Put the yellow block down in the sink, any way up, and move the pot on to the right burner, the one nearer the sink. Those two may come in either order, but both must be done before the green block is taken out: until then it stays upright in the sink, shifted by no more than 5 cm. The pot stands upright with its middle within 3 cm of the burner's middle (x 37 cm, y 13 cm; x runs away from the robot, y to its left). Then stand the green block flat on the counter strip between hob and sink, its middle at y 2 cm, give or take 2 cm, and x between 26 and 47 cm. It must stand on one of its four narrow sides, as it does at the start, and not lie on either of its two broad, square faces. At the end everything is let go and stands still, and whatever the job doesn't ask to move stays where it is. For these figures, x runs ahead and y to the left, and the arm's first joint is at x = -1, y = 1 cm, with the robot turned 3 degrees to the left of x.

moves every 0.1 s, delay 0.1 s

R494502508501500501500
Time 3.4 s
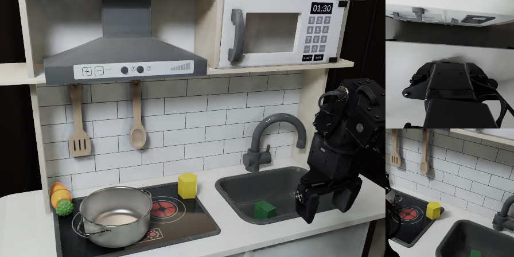C522 R547575355497599512410502456051

R489506518
R483508526501500500500
R480511531500499500500
R481510529500500500500
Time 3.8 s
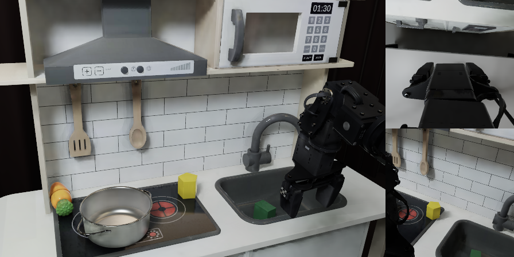C522 R542576362495599515411502455051

R481509529501501501500
R480510531501500501500
R479511532501500501500
R487508522
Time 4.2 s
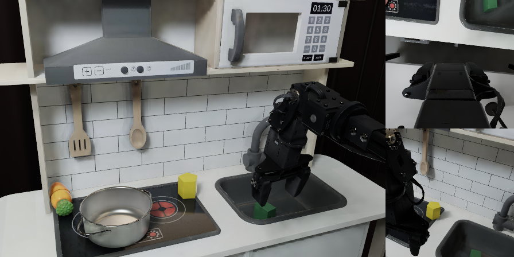C522 R534579373492598519412501453051

R487508521499501500500
R481509528501501501500
R478512532501500501500
R486510522
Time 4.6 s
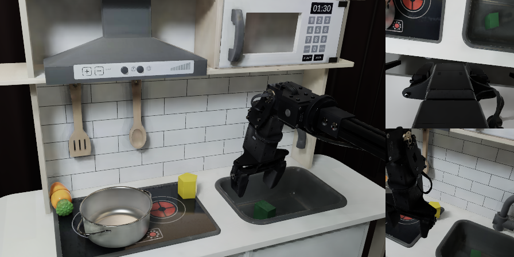C522 R527581382489597521412501452051

R487510522499501500500
R482510528501501501500
R478513532501501501500
R486511521
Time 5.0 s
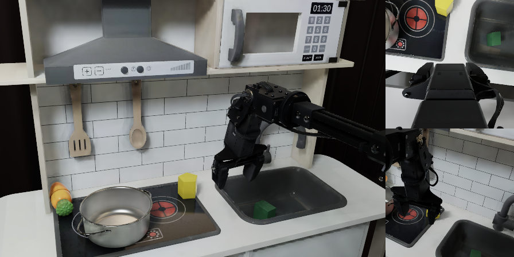C522 R520584391487596524413501450051

R487512522500501500500
R482511529501501502500
R479514532501500501500
R487513521
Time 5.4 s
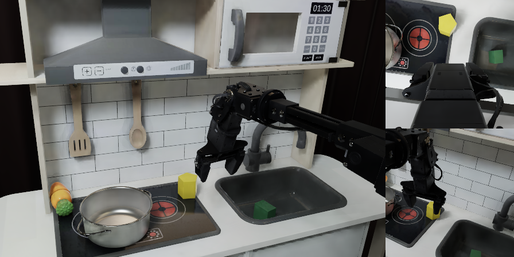C522 R513586400485595527414501449051

R488512520499501501500
R486510523500501501500
R486512522500501501500
R489512518
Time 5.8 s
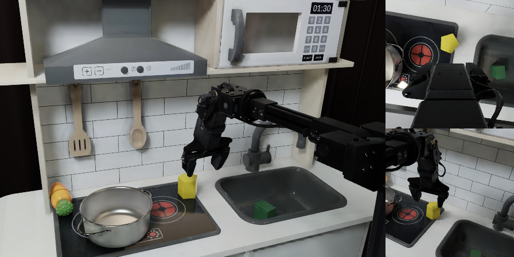C522 R507588408484594529414501448051

R491510515499501501500
R493509512
R495508511499501501500
R495508510
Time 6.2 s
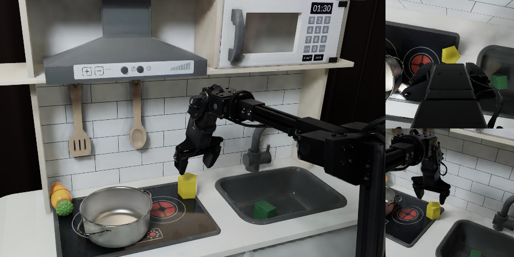C522 R504589413483594529415501448051

R495508510
R495508509499501501500
R495507508
R495508507
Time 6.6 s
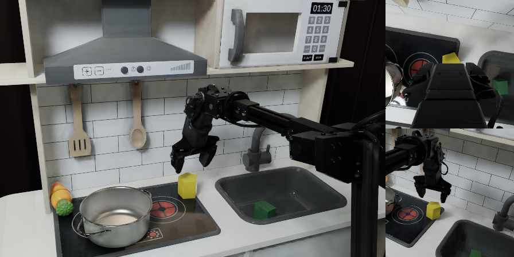C522 R502590415482594530415501448051

R498507506
R499506504
R499505503
R499505503
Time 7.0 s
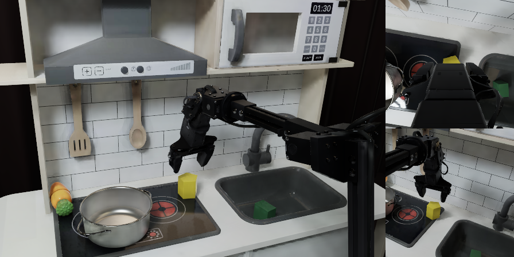C522 R501590416482594530415501448051

R499506503
R500505503
R500505503
R500506504
R500505503
R499505503
R499505503
R500505503
R499505503
R503511506499500501500
R507516510499498501500
R507521508
R507526506497502500500
R505525504497502500500
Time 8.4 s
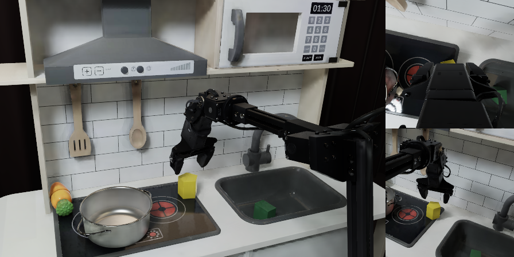C522 R502593418480593532417501444051

R503524502497501500500
R503522502496502500500
R503520502496502500500
R502515502497502501460
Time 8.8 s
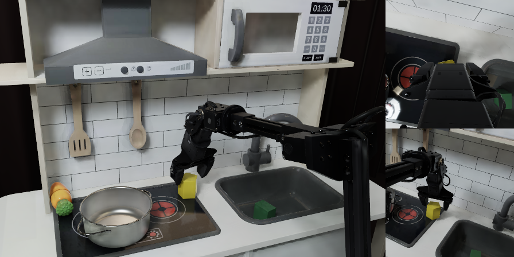C522 R502599419480593532417502444051

R503512501497502501460
R503509502498502500462
R503508501498502500462
R503509501497502500462
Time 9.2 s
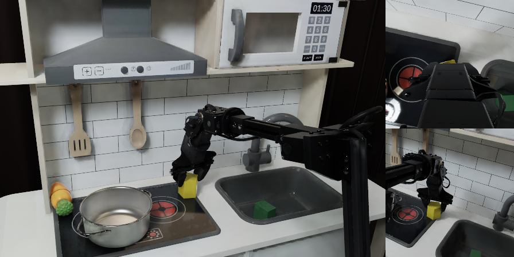C522 R502600419480593531417501444038

R503503502497502500490
R503496501497502500490
R503489502498502500490
R502482503
R502489503
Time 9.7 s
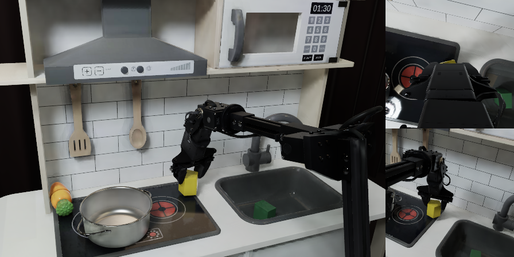C522 R502597419481593530417501444038

R503499503
R503502502
R503501502
R503501502
R503502502
R503501502
R503501502
R503502502
R503501502
R503502502
R503502502
R503501502
R507496503
R511491504498501501490
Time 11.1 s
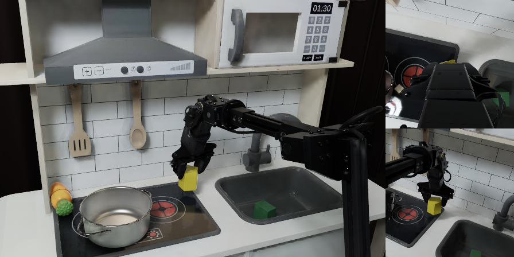C522 R502596419481594530417501444038

R523495509499500501490
R532503511
R538509512499501501490
R539511512
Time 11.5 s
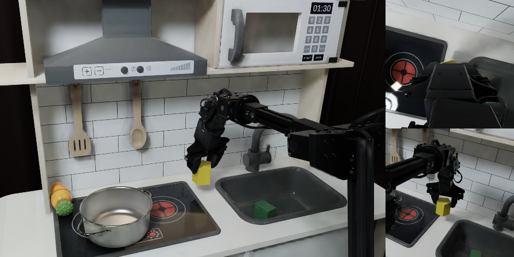C522 R510594421481594529420502441038

R539511513498502502490
R525507508498502502490
R525508508499503502490
R531511510499501502490
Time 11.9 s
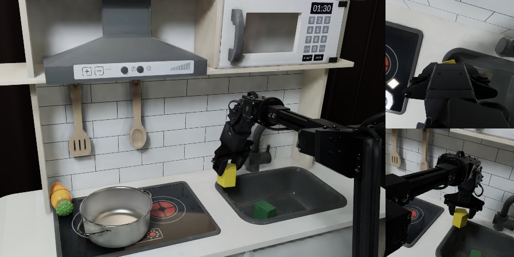C522 R522597425480594528420501439038

R538513511498501501490
R528511509498503501490
R527512508498503502490
R531515510498500502490
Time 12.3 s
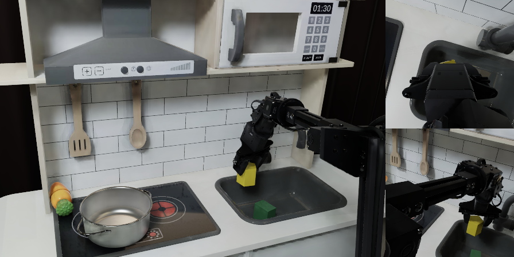C522 R533597428480593529422503438038

R538516512
R527513508498503502490
R526512509498502502490
R532514511499500501490
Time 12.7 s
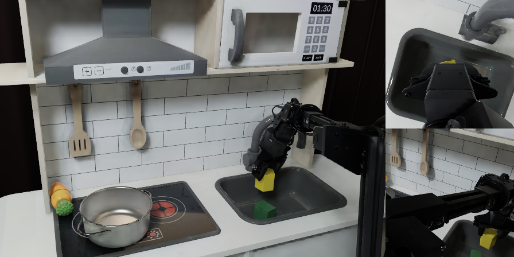C522 R543601431479594528423502436038

R533516511
R527522508498503502490
R518526506498502503490
R513524504498502502490
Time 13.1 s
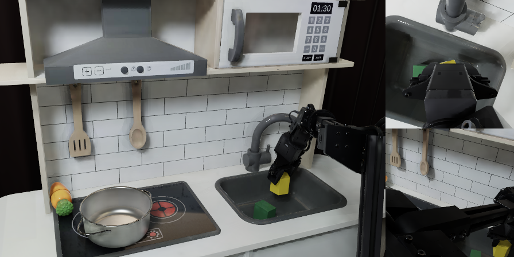C522 R553606434479594528425503434038

R509523502498502502490
R505522501498502502490
R503521500498502502490
R503518499498502502490
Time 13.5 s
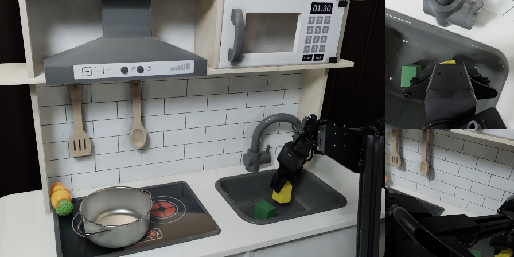C522 R555612436479594528425503434038

R503515499498503502490
R503514500498502502490
R503514500498502502490
R503515499498503502490
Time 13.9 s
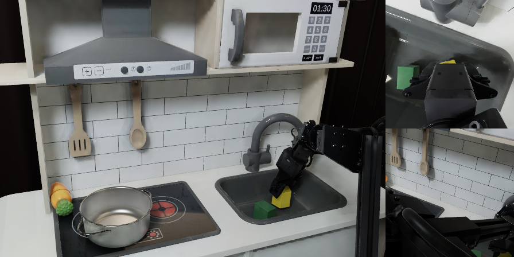C522 R555615436479594528425503434038

R503515499498502502490
R503511500498502502514
R504509500498503502514
R503510499498502502511
